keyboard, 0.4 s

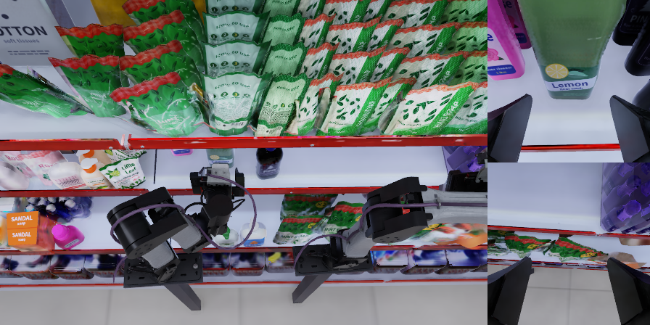R 516 943 372, -3 56 83, 100 -5 7, 87. L -67 1092 477, 1 12 99, 100 0 -1, 87. Camera 1178, 0 91 42, 100 0 0

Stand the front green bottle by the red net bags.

L> d10 r4 w26 i1 e3
